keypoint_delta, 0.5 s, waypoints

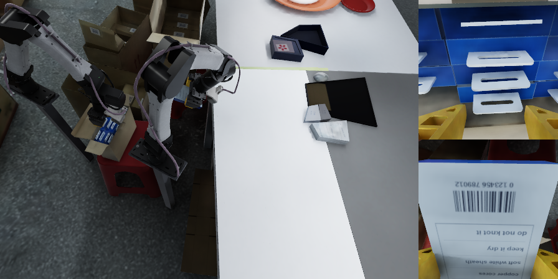R -27 773 625, -52 83 18, -3 19 -98, 66. L -393 925 592, -14 99 -5, -26 -8 -96, 46. Camera 865, 6 87 48, 100 -7 0

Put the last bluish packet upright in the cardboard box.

R416491516464479485441446494 L479347528579499485580493501
